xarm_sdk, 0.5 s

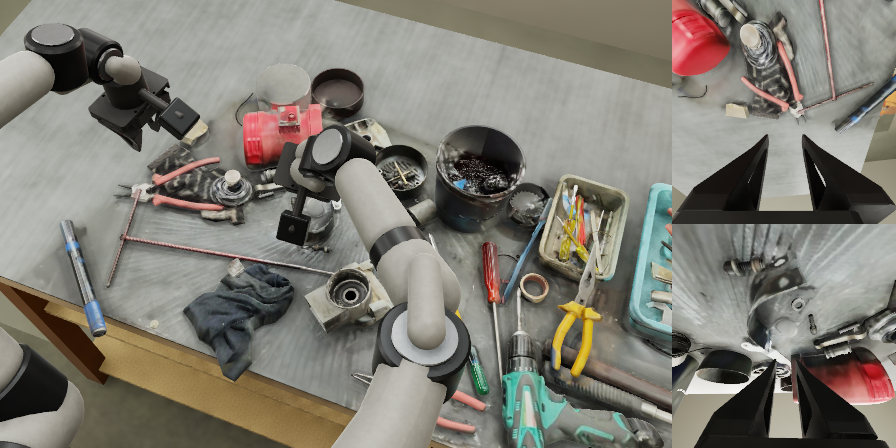R 564 47 56, 38 6 -92, -5 100 4, 23. L 505 304 137, -1 0 -100, -98 18 1, 41. Camera 4 -191 947, 48 18 -86, 35 -94 0
right.set_servo_cartesian([563.8, 47.4, 55.7, 177.4, 22.5, -178.2])
right.set_gripper_position(215)
left.set_servo_cartesian([505.2, 303.8, 136.6, 179.7, -0.1, -100.3])
left.set_gripper_position(386)

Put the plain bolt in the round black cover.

right.set_servo_cartesian([540.9, 76.1, 50.1, 179.2, 20.2, -166.9])
right.set_gripper_position(219)
left.set_servo_cartesian([505.2, 303.9, 136.5, 179.7, -0.1, -100.3])
left.set_gripper_position(399)
